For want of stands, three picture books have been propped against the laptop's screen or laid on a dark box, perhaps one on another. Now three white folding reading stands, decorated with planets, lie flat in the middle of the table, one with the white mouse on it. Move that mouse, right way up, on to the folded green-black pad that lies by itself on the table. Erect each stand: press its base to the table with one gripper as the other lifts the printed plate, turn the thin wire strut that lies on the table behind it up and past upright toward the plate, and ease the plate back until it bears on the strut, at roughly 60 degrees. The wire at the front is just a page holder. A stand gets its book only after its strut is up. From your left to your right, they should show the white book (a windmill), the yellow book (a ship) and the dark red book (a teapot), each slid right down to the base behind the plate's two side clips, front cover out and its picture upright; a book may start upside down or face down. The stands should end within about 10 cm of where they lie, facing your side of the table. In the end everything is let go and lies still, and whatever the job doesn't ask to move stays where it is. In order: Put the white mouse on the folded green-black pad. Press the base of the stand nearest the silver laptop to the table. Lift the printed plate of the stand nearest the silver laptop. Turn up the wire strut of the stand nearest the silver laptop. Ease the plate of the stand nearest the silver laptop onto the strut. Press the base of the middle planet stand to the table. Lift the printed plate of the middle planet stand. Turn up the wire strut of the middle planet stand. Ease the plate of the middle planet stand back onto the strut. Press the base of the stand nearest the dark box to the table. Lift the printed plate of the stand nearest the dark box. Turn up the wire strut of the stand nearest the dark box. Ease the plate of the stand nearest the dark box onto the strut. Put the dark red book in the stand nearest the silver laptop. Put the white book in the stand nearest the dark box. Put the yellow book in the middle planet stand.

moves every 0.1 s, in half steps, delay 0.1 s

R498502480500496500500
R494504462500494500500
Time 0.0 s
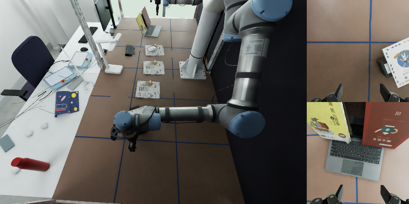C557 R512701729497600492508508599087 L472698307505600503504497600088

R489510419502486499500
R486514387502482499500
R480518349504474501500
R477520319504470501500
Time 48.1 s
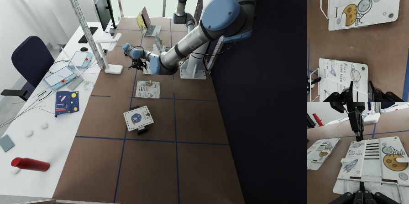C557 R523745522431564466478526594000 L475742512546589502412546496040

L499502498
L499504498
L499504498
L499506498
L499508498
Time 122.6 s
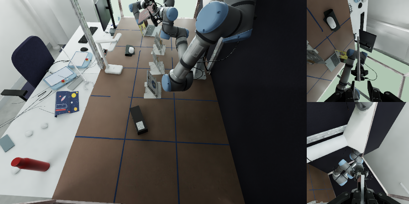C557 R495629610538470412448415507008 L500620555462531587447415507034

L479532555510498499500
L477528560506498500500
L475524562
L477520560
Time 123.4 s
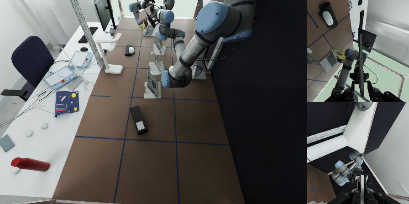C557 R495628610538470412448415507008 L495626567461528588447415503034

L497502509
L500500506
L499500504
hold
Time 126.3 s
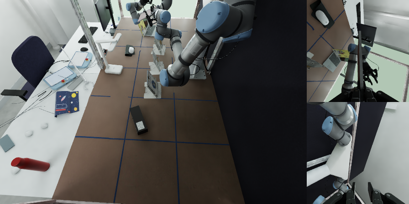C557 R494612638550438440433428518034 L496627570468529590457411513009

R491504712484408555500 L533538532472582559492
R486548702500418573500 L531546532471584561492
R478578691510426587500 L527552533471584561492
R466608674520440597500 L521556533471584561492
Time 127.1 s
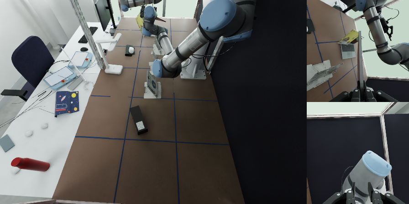C557 R490624686599485494484403484034 L502639579514549586530415543009

R382670610521486615500 L489564558479586561492
R364668595516492617500 L485566566479588561492
R351664580512498618500 L484566570481590560492
R341658562503502616500 L486570569483592558492
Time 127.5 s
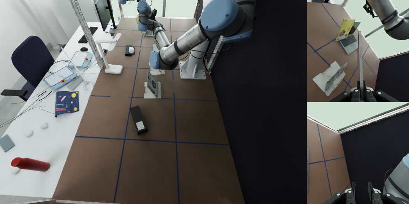C557 R477645699595532503532409475034 L501647586529562573564431534009

R336650545497506616500 L489572566482592556492
R344630517489508612500 L498576555482590550492
R354610495482510608500 L506580546482588543492
R388602478479508593500 L504588534485572532492
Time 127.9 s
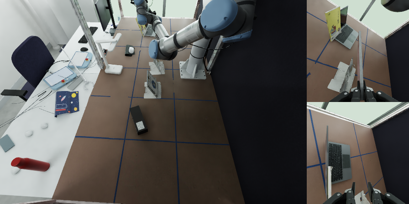C557 R458664705568573501571434474034 L498656594536575555587452509009

R420598471478506578500 L501596523488554523492
R456586474483504553500 L498588513492534513492
R485576479489504533500 L496580508496520508492
R500554485493502517500 L497556505497510505492
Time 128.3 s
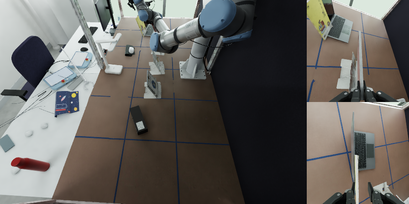C557 R447674703542591494588458476034 L498665597539582542592462490009

R505538490496502508500 L499536504499506503492
R505522496 L501520504
R504512499 L503512503
R502508499 L505506503
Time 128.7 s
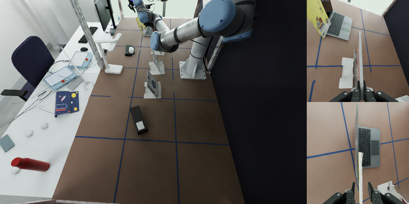C557 R446680701535593491590464476034 L497672597539583539592463487009

R502506499 L505504503
R503504501 L505502503
hold
hold
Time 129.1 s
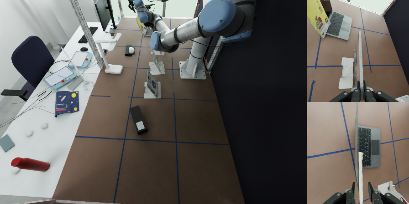C557 R446681701535593491590464476034 L498672597539583539592463486009

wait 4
L496512501499500498492
L492524502499502496492
L489536504498504494492
L487544504496506495492
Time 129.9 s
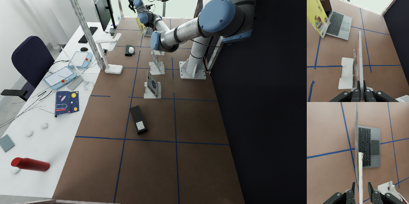C557 R447681701535593491590464476034 L498673598540583539592463486009

L489546504496504495492
L490544503496504495492
L497540503
L503538501
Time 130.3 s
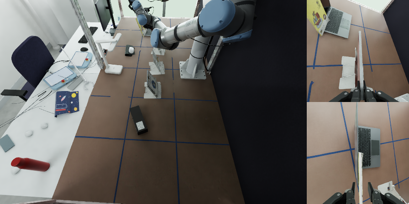C557 R447681701535593491590464476034 L496679598542583537591461485009

L506536500
L508534500499500496492
L508532500
L508532498501500496492
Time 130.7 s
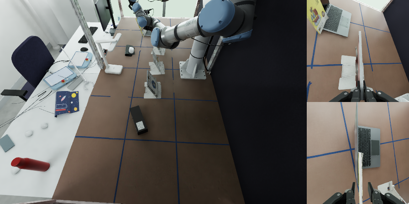C557 R447681701535593491590464476034 L497683598543582536590459485009

L508532498500500494492
L508532498
L508532498
L508532500498500494492
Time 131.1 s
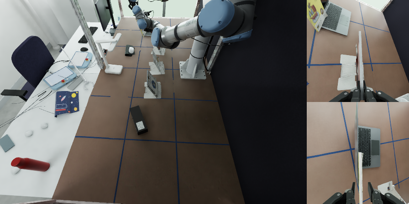C557 R447681701535593491590464476034 L497686598545582536589458485009

L510536499
L514538498498500494492
L516542497
L518544497500500494492
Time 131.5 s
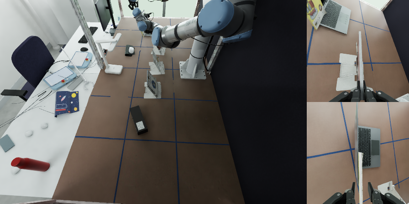C557 R447681701535593491590464476034 L499691598547581536588456485009

L520546496
L520548498500500494492
L518546498
L518542498498500494492
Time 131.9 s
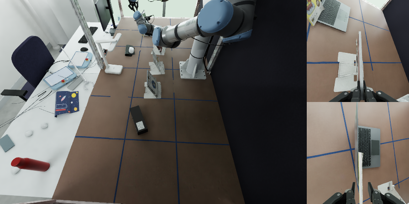C557 R447681701535593491590464476034 L501696597548580536587454485009

L514532498
L510520499
L506512498
L504506499
